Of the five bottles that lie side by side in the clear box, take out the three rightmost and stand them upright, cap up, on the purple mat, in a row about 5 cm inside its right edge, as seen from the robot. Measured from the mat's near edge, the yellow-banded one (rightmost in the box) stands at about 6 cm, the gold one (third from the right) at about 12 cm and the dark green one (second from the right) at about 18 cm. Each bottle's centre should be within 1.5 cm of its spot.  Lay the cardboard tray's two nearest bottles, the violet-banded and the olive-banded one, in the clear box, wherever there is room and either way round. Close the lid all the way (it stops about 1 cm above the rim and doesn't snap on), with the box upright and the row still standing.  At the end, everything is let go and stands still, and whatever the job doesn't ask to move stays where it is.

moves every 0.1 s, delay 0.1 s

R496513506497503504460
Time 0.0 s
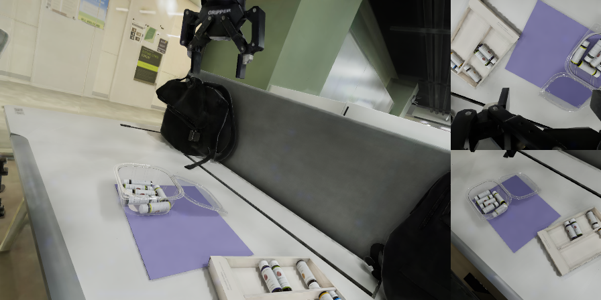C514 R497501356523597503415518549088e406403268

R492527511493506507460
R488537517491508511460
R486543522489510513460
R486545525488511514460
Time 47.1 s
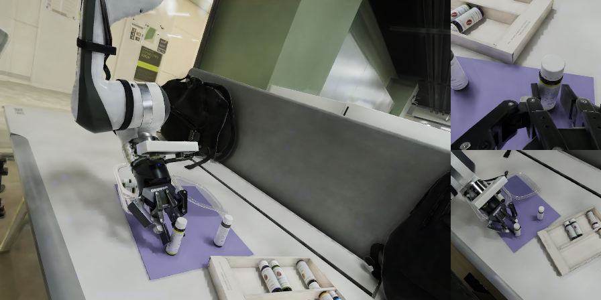C514 R503581350563555445432505427029e431436349

R501496505
R501494506
R501494505
R501494504
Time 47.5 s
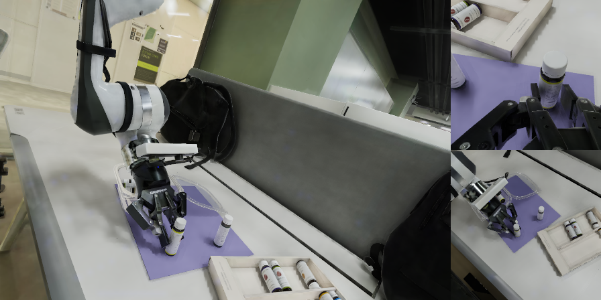C514 R503582350563555445432504426029e432436349

R500495502
R499496500
R496492501
R493489502
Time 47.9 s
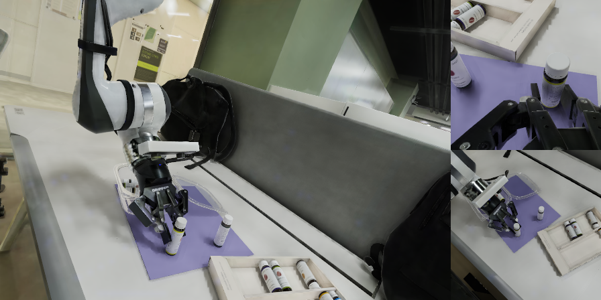C514 R503581351563556446433505426029e431435349

R487480506504502501500
R481471509507505502500
R480471509513509504500
R481473507517512507500
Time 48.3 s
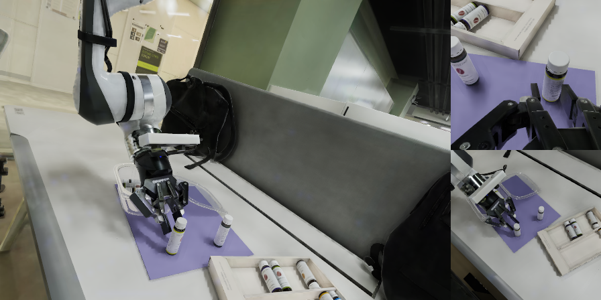C514 R501577355561559448431508428029e431431346

R482478504519514508500
R484483502521516509500
R485486501521517509500
R485488503522518509500
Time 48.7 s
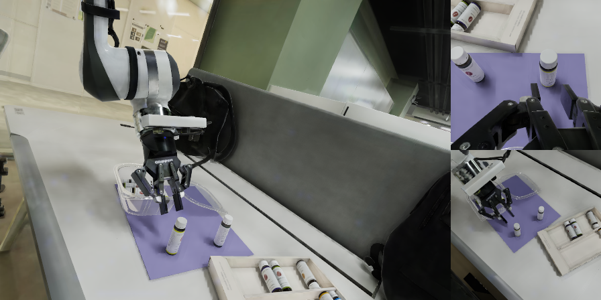C514 R497570359551572453422515439029e432422336

R483489505521518509500
R482489506521519508500
R481490508520520508500
R480490509520520508500
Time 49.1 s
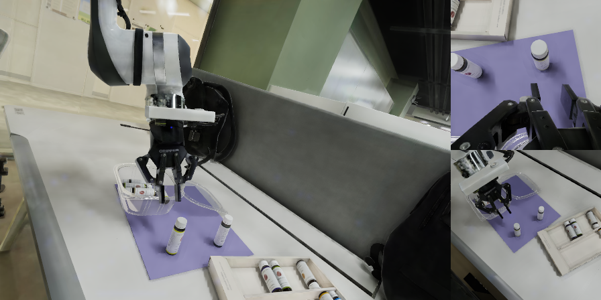C514 R494567362537585462412519457029e435416328

R480492510520521507500
R480492511519521507500
R479494512518522507500
R479495513518523507500
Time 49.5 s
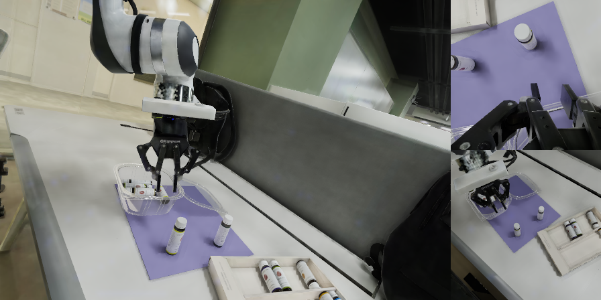C514 R489564367524594475404518478029e436412321

R479496514517524506500
R479497514516524505500
R479498515515524505500
R478499516515525504500
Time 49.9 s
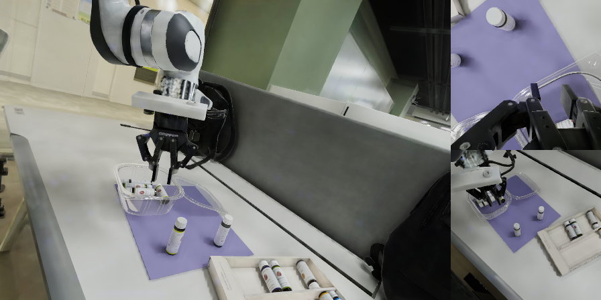C514 R485562372514598488401514502029e436410317

R478501516515526504500
R479502516514526503500
R479504517514526502500
R479505517513527501500
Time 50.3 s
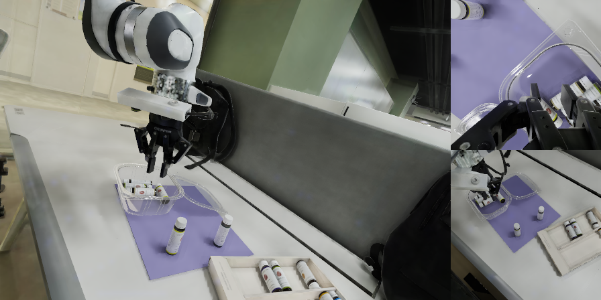C514 R480562379510600501404509527029e436409316

R479506518512527500500
R478509519512527500500
R477512520511527498500
R479515520511527497500
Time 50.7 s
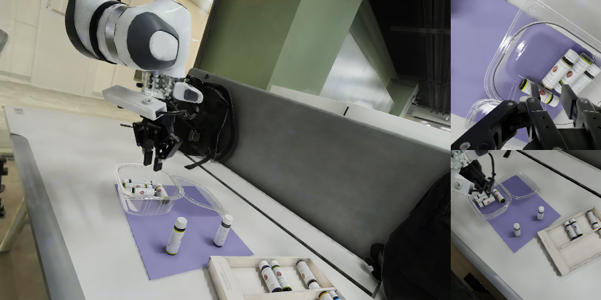C514 R475561385512598513414504551029e434409317

R485515513507520497500
R488517512506518496500
R492517511505517495500
R494516511505517495500
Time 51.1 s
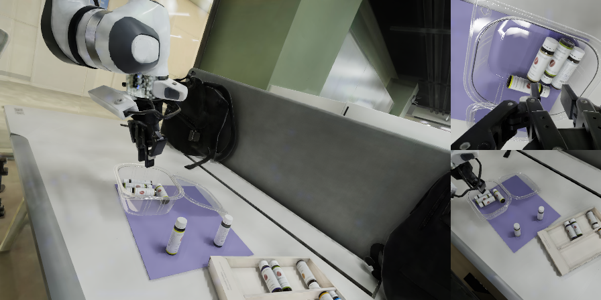C514 R470563391518596520425501567029e427411323

R495515508503512496500
R496515506502511495500
R500514506502510495500
R501514507503510494500
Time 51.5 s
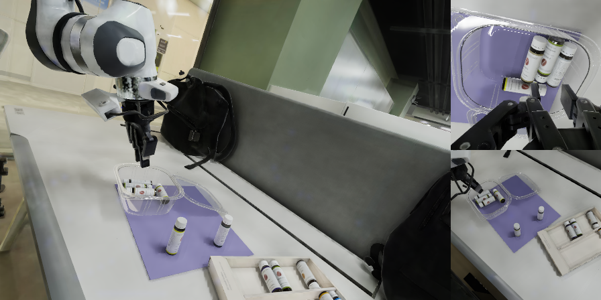C514 R467565393524595521434500575029e420414328

R499515508503510494500
R499515508503510494500
R500515508502509494500
R502513507501506496500
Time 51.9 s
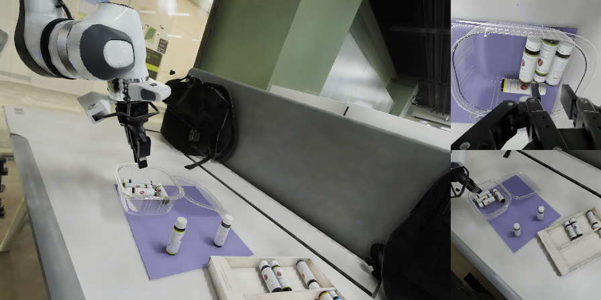C514 R466566394530593522440500580029e413417331

R504511506500504497500
R505508504500503498500
R505507503500503498500
R503506502
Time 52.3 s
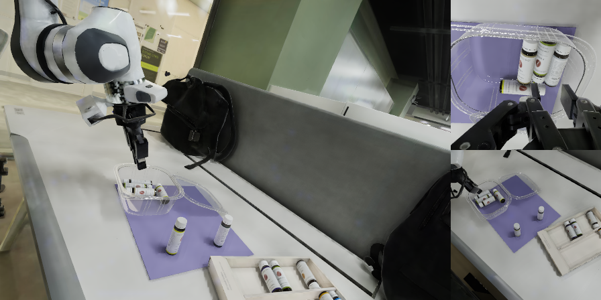C514 R466568395532592522442501581029e409420334

R502507502
R501507502
R501505502
R501503501
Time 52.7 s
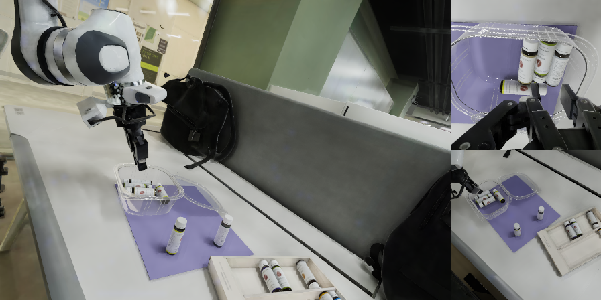C514 R466569396534592522444501583029e408421335

hold
hold
hold
hold
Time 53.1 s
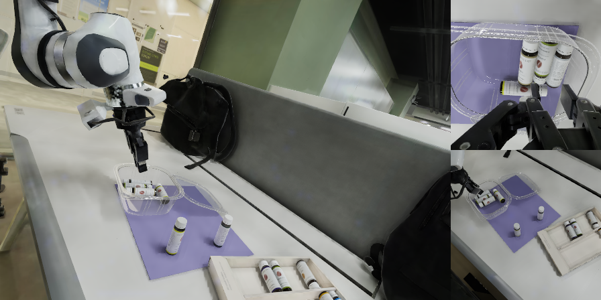C514 R467569396535591521444502583029e408422336

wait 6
R499514499504500504500
R500527498507500506500
R501534496509500507500
R505536492506500505500
R504535492503500504500
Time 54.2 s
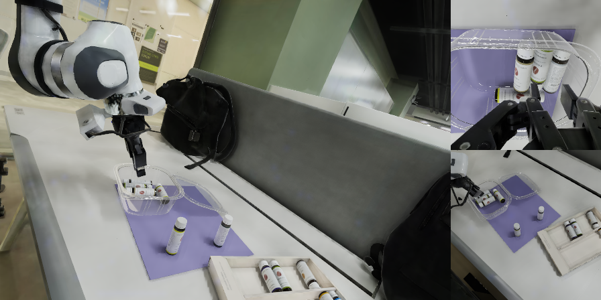C514 R467574396531591528444494583029e414424340

R499528495
R498521494
R501515493
R502512494
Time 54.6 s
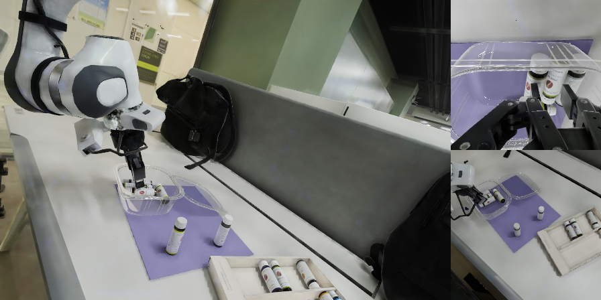C514 R468579394530591529444492582029e420428344

R503512492499500501500
R502512491
R500513490498500501500
R500514490495499499500
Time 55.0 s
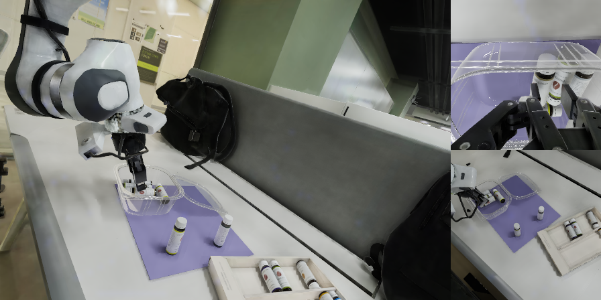C514 R470580392530591529444492583029e421429345

R501515489493499497500
R502516490491499495500
R502516490491500496500
R501516491492499497500
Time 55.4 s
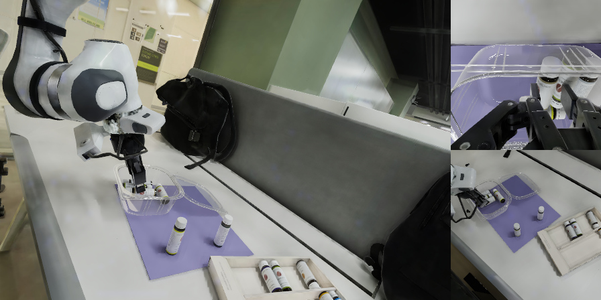C514 R470581391532591527444495583029e419430345

R501516491493499498500
R502516490493499499500
R502516490494499499500
R502516490494499500500
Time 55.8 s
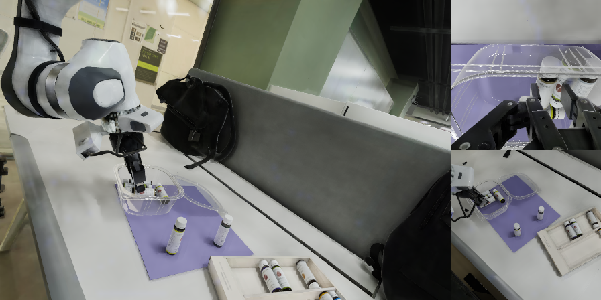C514 R470581392534590526444497583029e415430345

R502516490494499500500
R502516490494500500500
R502516490494500500500
R502516490494500500500
R502516490494500500500
R502516490494500500500
R502516491494500500500
R503505493496504499500
R503494495497509499500
R503496495497508499500
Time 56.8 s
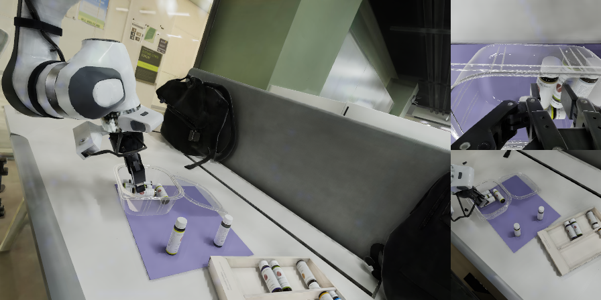C514 R470581391535590525446498584030e415430345

R501498497498506500500
R500502499499503501500
R502505498
R504506497
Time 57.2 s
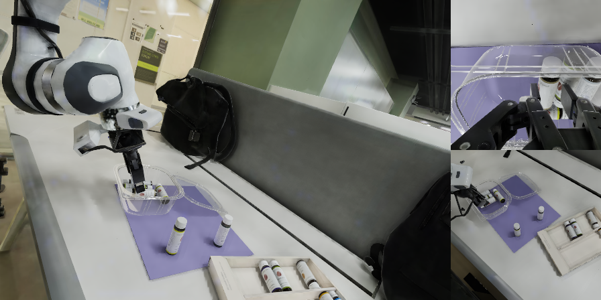C514 R470581390537591521449501586030e411430345

R505506495
R506505494
R505504493
R504503492
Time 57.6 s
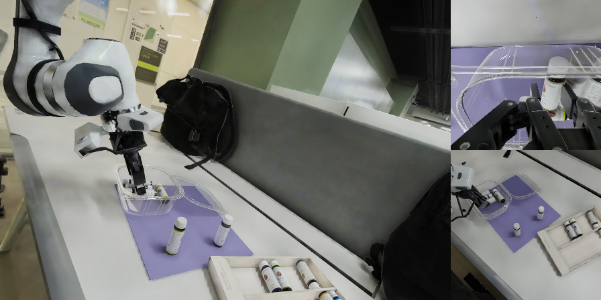C514 R472581389537591520450501587030e412431345

R504502490
R504502488
R504502487
R503502487
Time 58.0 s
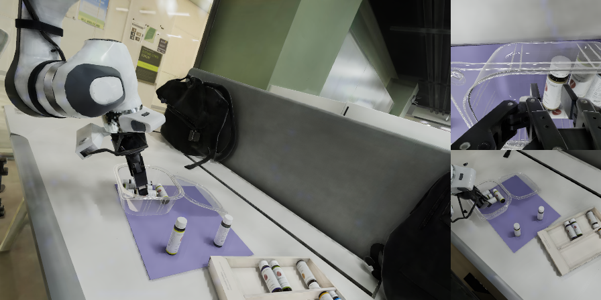C514 R474581388538590520451501587030e412431345

R501502487
R499496489
R498490491
R495488497501499502500
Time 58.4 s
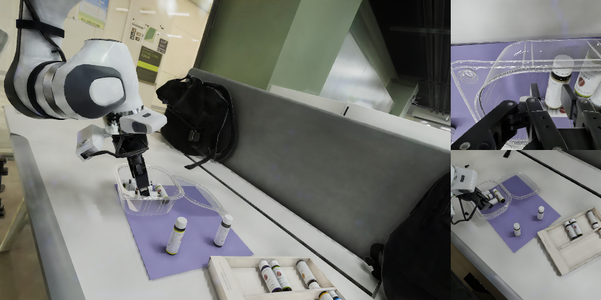C514 R475581386538590520452501588030e413430345

R493488501503499501500
R492488505504498501500
R492490505504498501500
R492493505504499500500
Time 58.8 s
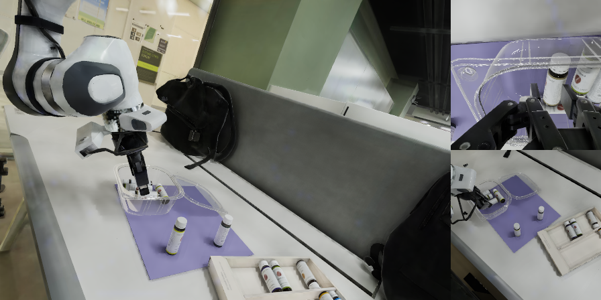C514 R474579387538590522452499588030e414429344

R492495505504499500500
R491497507505499500500
R491498505505500500500
R493499503504501500500
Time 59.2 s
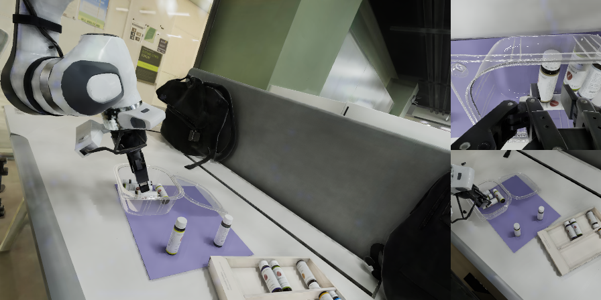C514 R473578389538589525450497587030e413429344

R495500501503501500500
R496501500
R497501500
R497501499
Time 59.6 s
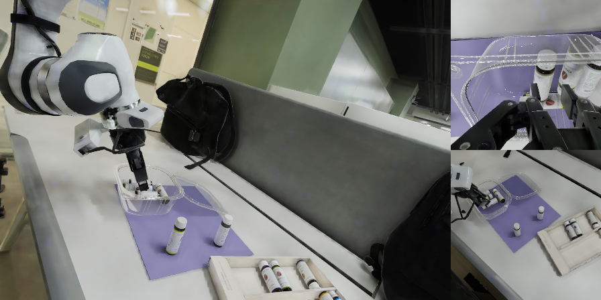C514 R473578389538589526450496587030e413429344

R497502499
R498501499
hold
hold
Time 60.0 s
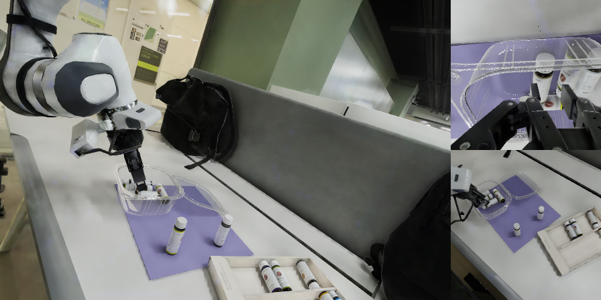C514 R472578389539588527451495587030e412430345

hold
hold
R504502500502500502500
R507504500504500503500
R506508500504500503500
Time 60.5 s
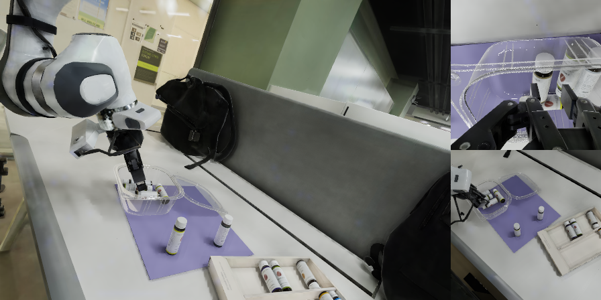C514 R472578389538588528451494587030e413430345

R505512499502499502500
R501513500
R498514502
R497512504
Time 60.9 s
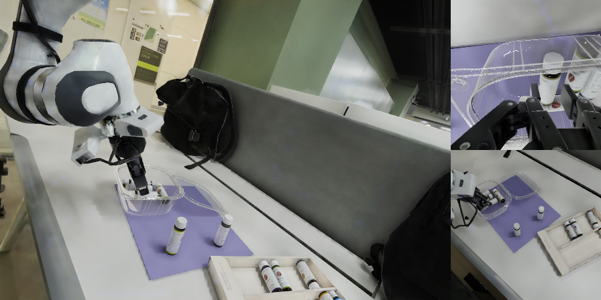C514 R474580388538588530452491587030e418432347

R498512505
R500512505
R501511505
R501509505
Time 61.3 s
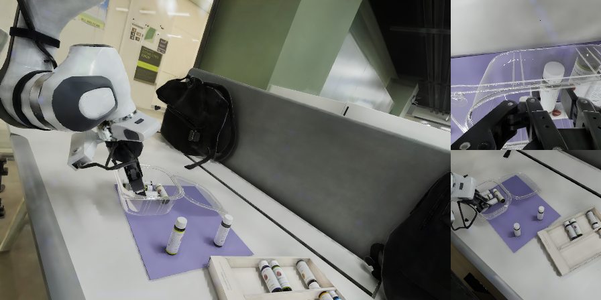C514 R473583388538588530452491587030e418434348

R501507506
R500505506
R500504505
R500503505
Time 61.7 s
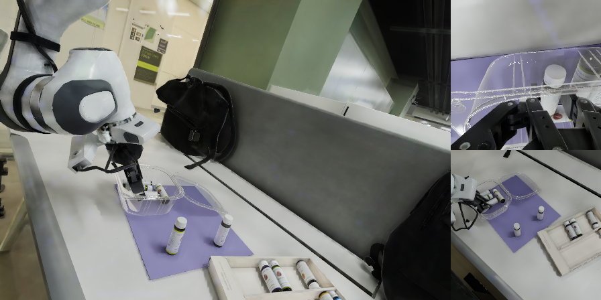C514 R473584388538588530452491587030e418435349

R500503505
R501503504
R501502502
R500502501
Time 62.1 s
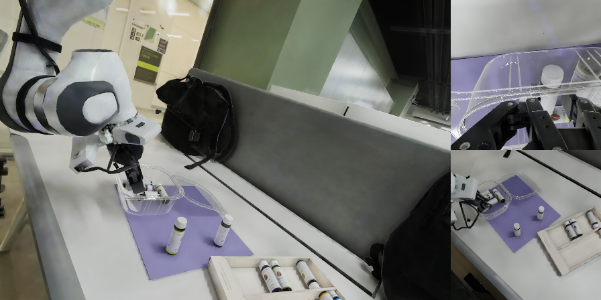C514 R473584389537588530451490587030e419436350

hold
hold
hold
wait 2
R499499500500500500471
